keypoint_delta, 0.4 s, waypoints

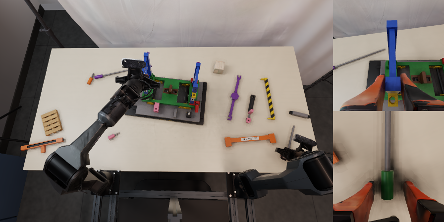R 535 963 112, 12 97 19, 91 -3 -42, 45. L -118 707 394, 9 71 70, 99 2 -15, 18. Camera 980, -3 94 33, 100 3 0

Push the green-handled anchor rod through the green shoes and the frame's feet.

R498501501541499481459502519 L500500500482500503518501497
